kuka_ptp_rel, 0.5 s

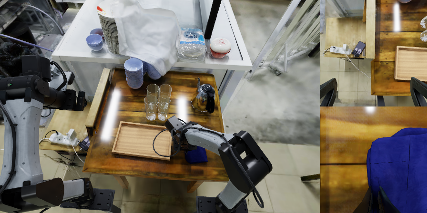R joints 39 99 54 -41 16 34, 259 -131 22, 23 -17 -96, 6 -98 19, 9. L joints 14 76 97 -83 6 11, 274 332 315, 48 2 -88, 3 -100 0, 98. Camera -90 -8 852, 57 2 -82, 6 -100 2

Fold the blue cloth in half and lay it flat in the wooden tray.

R: PTP_REL {A1 -5.65, A2 -9.22, A3 12.21, A4 -19.92, A5 -0.77, A6 -5.85}
R: GRIP(0.0)
